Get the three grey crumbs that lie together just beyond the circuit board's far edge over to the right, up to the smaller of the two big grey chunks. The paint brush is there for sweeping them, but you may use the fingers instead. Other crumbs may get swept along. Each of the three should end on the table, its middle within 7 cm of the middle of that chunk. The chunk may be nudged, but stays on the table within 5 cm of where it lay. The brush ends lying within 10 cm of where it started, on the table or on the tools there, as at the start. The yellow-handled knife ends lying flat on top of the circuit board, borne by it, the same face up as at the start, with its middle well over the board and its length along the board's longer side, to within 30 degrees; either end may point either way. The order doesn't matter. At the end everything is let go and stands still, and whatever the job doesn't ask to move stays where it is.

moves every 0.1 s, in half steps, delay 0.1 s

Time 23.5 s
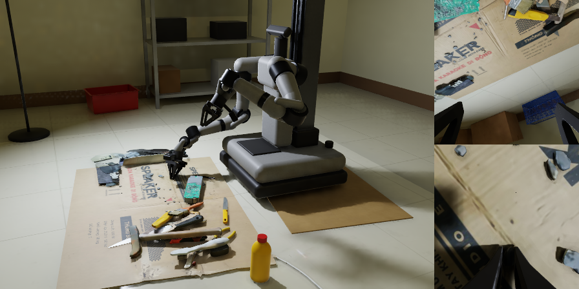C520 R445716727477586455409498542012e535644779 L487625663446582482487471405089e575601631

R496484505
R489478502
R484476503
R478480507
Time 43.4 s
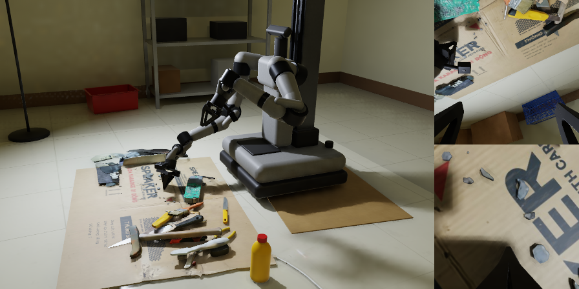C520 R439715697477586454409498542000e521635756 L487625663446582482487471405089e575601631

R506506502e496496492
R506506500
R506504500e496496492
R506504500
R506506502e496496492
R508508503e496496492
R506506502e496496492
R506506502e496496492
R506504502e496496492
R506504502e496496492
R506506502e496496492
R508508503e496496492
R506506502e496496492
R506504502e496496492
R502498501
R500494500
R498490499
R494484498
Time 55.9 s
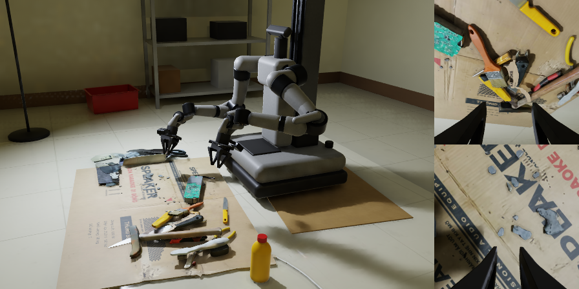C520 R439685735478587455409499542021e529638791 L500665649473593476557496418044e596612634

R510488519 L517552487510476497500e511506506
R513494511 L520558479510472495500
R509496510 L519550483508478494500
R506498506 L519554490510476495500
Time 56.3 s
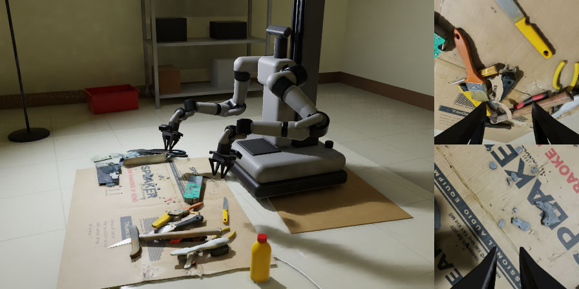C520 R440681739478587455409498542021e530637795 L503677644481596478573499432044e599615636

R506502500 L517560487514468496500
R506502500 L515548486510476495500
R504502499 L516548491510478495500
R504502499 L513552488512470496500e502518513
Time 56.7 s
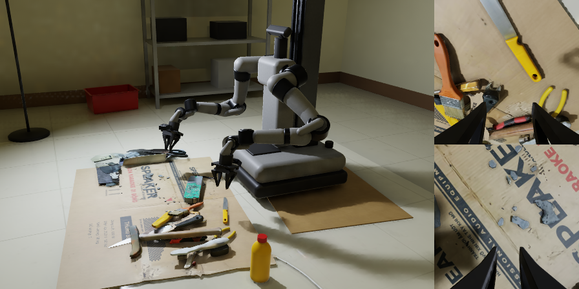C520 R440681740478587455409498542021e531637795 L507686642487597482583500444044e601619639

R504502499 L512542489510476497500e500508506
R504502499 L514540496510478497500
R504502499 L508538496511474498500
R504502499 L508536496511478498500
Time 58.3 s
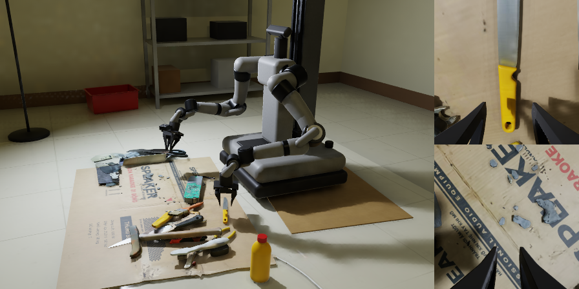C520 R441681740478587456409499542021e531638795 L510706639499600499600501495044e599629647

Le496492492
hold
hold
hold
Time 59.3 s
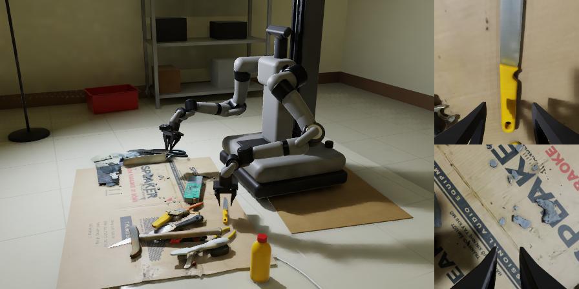C520 R441681740478587455409499542021e531638795 L510706638500600500600500498044e598629646

L499520497
L497522497
L496524499
L496522499
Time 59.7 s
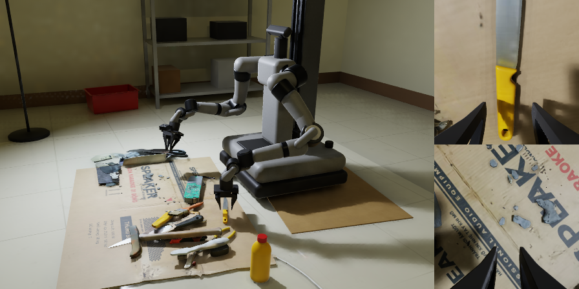C520 R441681740478587455409499542021e531638795 L511710637500600500600500499044e597629647

L496522499
L496520501
L497518501
L497510503
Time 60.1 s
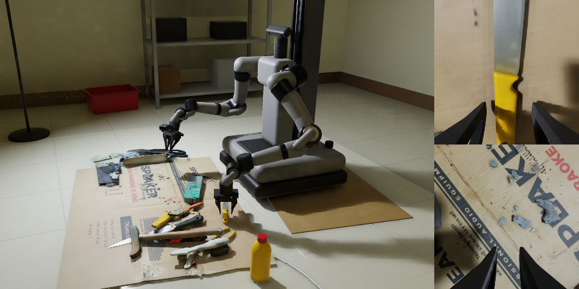C520 R441681740478587455409499542021e531638795 L511714637500600500600500499044e595631648

L497506501
L497502501500502500460
L497502501500502500460
L497500501500502500469
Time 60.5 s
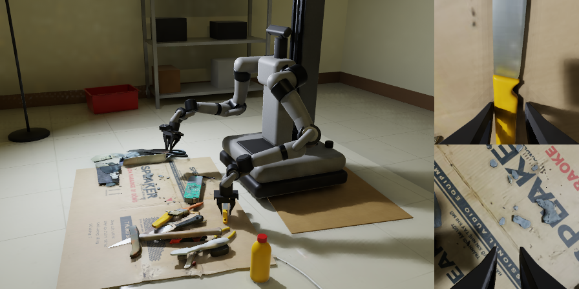C520 R441681740478587455409499542021e531638795 L511716637500600500600500498025e595631648

L497500501500500500480
L499500502500500500480
L499500502500500500480
L499496502
L499490502
L500480500
L499470504
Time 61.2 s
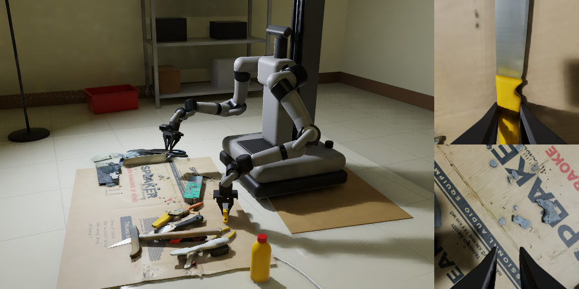C520 R441681740478587455409499542021e531638795 L510715637499600500600501498020e595631648

L503466499
L504466499
L506470500
L504472499e508482484
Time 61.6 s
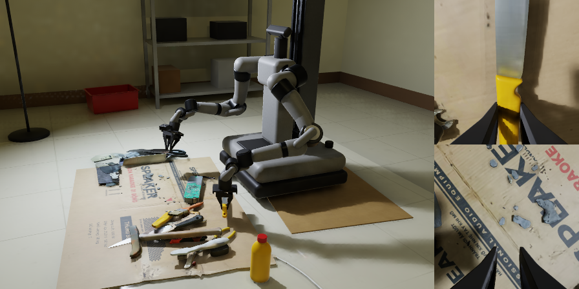C520 R441681740478587455409499542021e531638795 L509709637499600500600501498020e596629647

L506482500e505482485
L504488499
L499492504
L497494503
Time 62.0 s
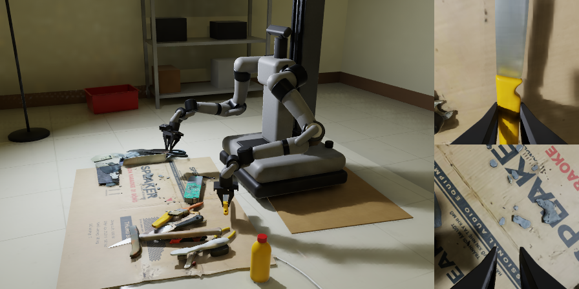C520 R441681740478587455409499542021e531638795 L510705637500600500600500499020e598627644

L499496502
L499496504
L499496504
L499496504
L499496504
L499496504
hold
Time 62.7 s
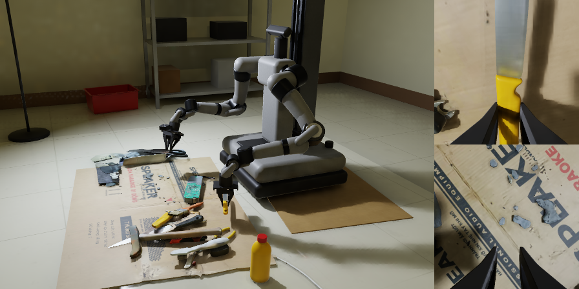C520 R441681740478587455409499542021e531638795 L510705637499600500600501498020e598626644

hold
hold
L492494510
L484490520
L467488539
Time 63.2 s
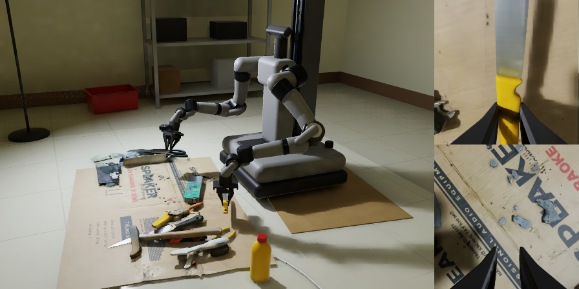C520 R441681740478587455409499542021e531638795 L510705637500600500600500498020e598626644

L452488551
L456488548
L454490545e463504504
L453494549e456502506
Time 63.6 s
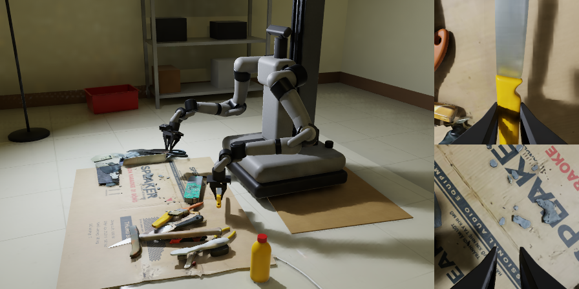C520 R441681740478587455409499542021e531638795 L503703648500600501600500498020e592630647

L448494552
L465494528
L465498534
L462504542e456502512
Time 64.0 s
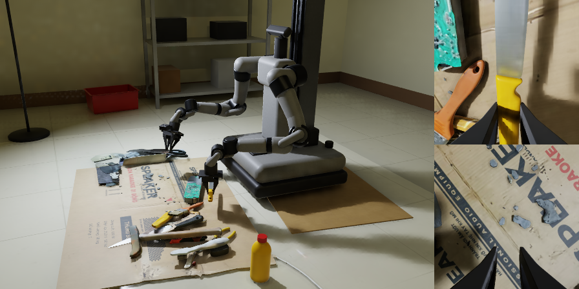C520 R441681740478587455409499542021e531638795 L494701657499600501600501498020e584631650

L451502561e443502516
L463496534
L460496528
L457504538
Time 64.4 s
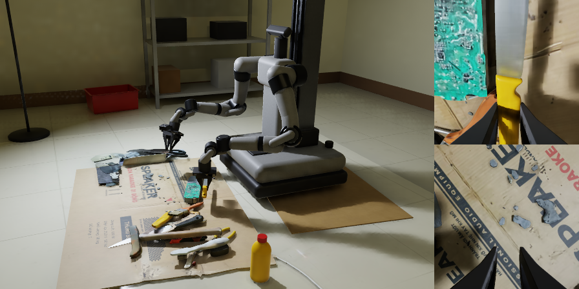C520 R441681740478587455409499542021e531638795 L487702666499600501600501498020e576632652

L453506560e442500526
L466500541e459490509
L469498523
L467504520
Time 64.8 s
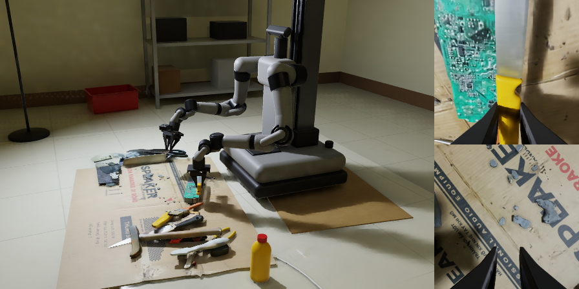C520 R441681740478587455409499542022e531638795 L482702675501600501600499496020e569632656

L470508532
L473504535
L479506518e471488505
L483508513e475484500
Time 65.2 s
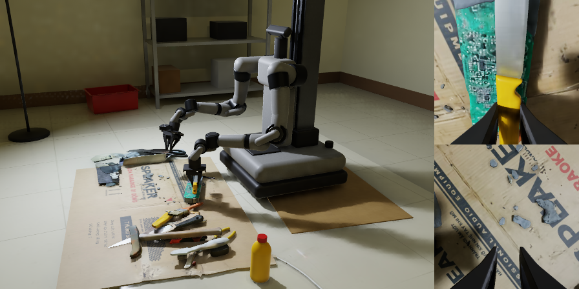C520 R441681740478587455409499542022e531638795 L477703679501600501600499498020e564633659

L484506509
L488508504
L494512500
L499514497
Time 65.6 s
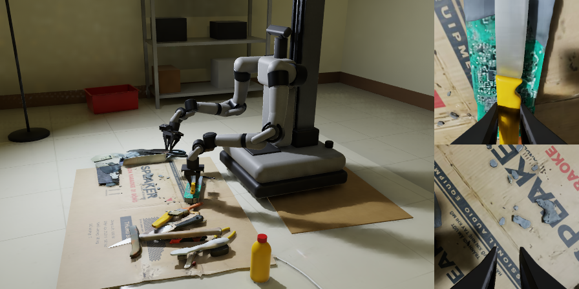C520 R441681740478587455409499542022e531638795 L475705682500600500600500498020e560631660

L500514500
L499512502e491490497
L499510502e491490495
L499506497
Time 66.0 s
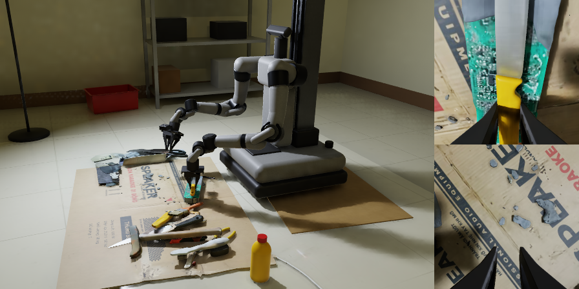C520 R441681740478587455409499542022e531638795 L474707682500600500600500497020e560631660

L496504494
L498504495
L498502495
L498502495
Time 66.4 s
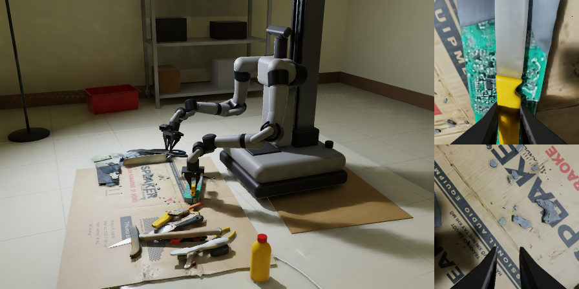C520 R441681740478587455409499542022e531638795 L475708682500600500600500497020e559630660

L497500497
L497500497
L497500497
hold
L499502497
L499502496
L499502496
L499502496
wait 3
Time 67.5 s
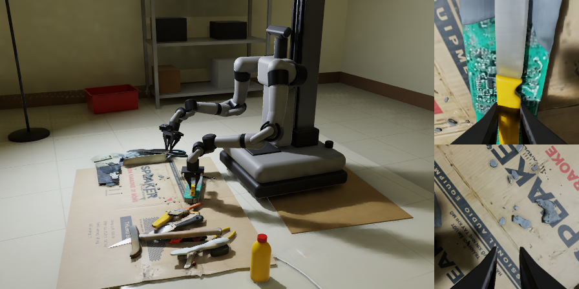C520 R441681740478587455409499542022e531638795 L474708682500600500600500497020e559630660

L500500500500500500520
L500500500500500500520
L500500500500500500519
L500498500
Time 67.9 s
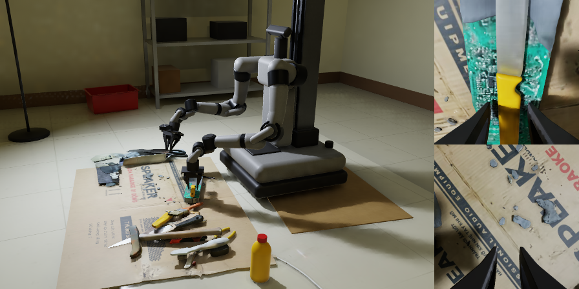C520 R441681740478587455409499542022e531638795 L474708682500600500600500498037e559630660

L500488500
L499476502
L503452497
L508434494e503468461
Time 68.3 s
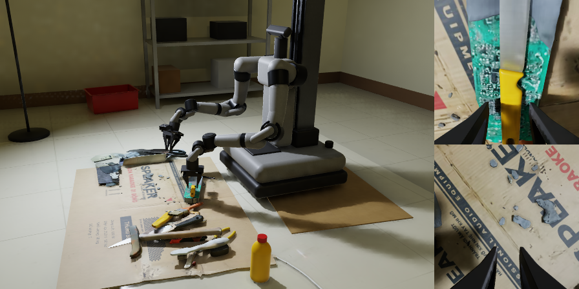C520 R441681740478587455409499542022e531638795 L474705682499600500600501498038e559629658

L515424486e510456448
L523418476
L533420467
L540428463
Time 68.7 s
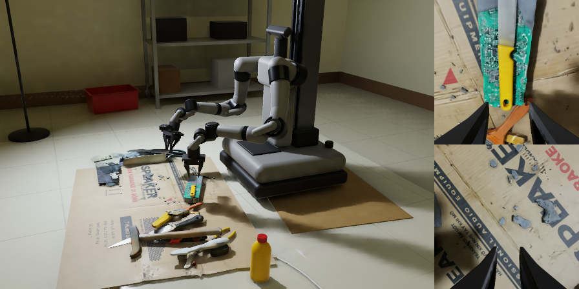C520 R441681740478587455409499542022e531638795 L476689679498600501600502498038e562622649

L546442461e529438442
L543448456e526428443
L530460464
L522476474
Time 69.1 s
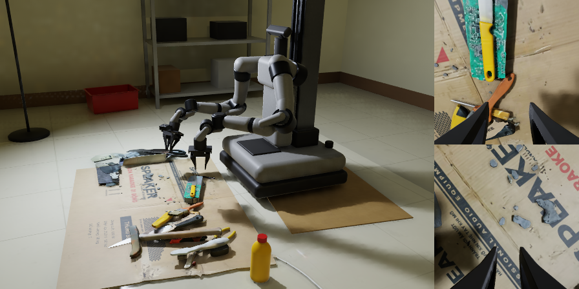C520 R441681740478587455409499542022e531638795 L483678673500600501600500498038e567612640

L513492492
L506498502e500486494
Le497488497
hold
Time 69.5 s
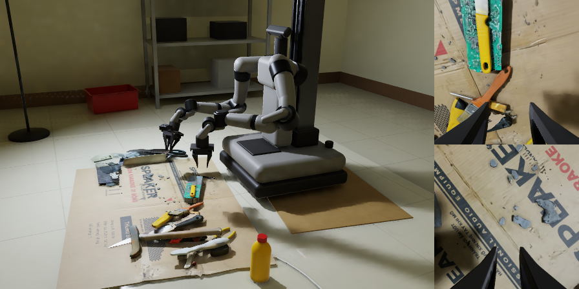C520 R441681740478587455409499542022e531638795 L486675670499600501600501498038e569608637

L503502497
L506504500
L504504499
L504504499
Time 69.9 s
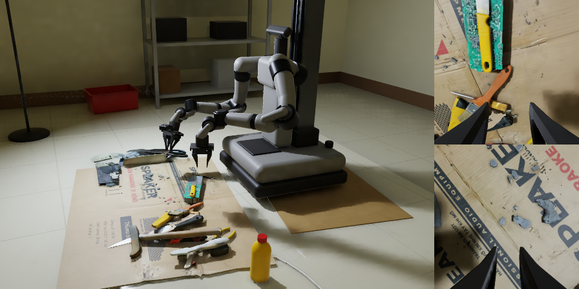C520 R441681740478587455409499542022e531638795 L485675670499600500600501498038e569607637

L504504501
L504504501
L504504501
L504504501
L504504501
L504504501
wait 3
